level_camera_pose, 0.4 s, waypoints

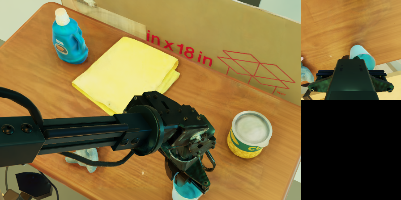R 43 532 201, 1 100 0, 69 -1 -73, 6. Camera 600, 0 85 53, 100 0 0
R511633300501600500569499427006

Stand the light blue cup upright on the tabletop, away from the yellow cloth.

R511634300501600500568499427000
